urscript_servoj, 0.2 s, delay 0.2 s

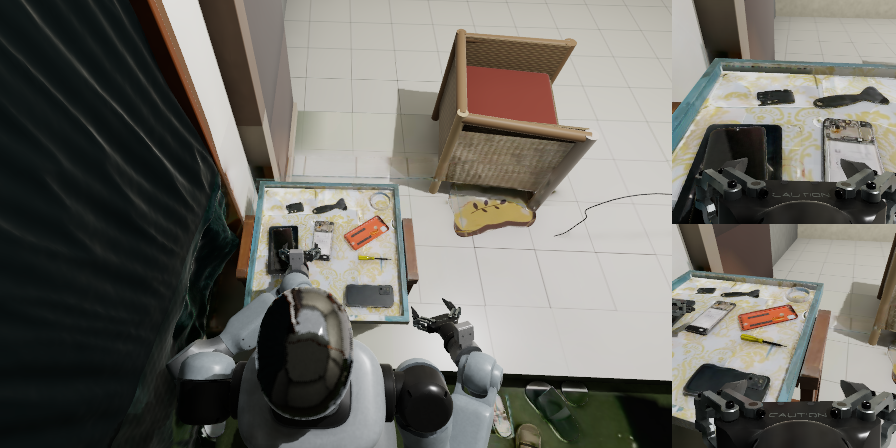R joints -108 81 73 136 13 -34 -47, 295 -315 169, 78 23 -58, 27 -96 -2, 101. L joints 44 -66 19 -100 -55 21 -58, 555 95 42, 82 4 -57, 6 -100 0, 100. Camera -92 -42 1332, 49 1 -87, 2 -100 0
servoj([-1.8784, 1.4222, 1.2701, 2.3782, 0.2197, -0.5976, -0.8229]) # right
rq_move(0) # right
servoj([0.7701, -1.1517, 0.3250, -1.7428, -0.9587, 0.3660, -1.0038]) # left
rq_move(2) # left

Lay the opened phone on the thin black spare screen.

servoj([0.7170, -1.2141, 0.3750, -1.6796, -0.9377, 0.3909, -0.9721]) # left
rq_move(1) # left
